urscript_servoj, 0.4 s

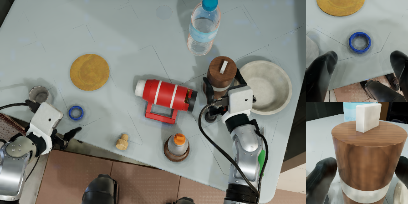R joints -25 -19 -2 19 12 9 25, 430 -136 89, 92 38 -10, 39 -92 -1, 60. L joints 2 37 9 -24 -20 59 -34, 287 208 43, 66 -33 -67, -45 -89 0, 61. Camera 87 -28 937, 30 4 -95, 15 -99 0
servoj([-0.4326, -0.3244, -0.0419, 0.3352, 0.2153, 0.1626, 0.4422]) # right
rq_move(37) # right
servoj([0.0317, 0.6433, 0.1524, -0.4209, -0.3442, 1.0327, -0.5889]) # left
rq_move(35) # left

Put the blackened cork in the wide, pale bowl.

servoj([-0.4207, -0.3257, -0.0421, 0.3171, 0.2175, 0.1711, 0.4414]) # right
rq_move(0) # right
rq_move(37) # left
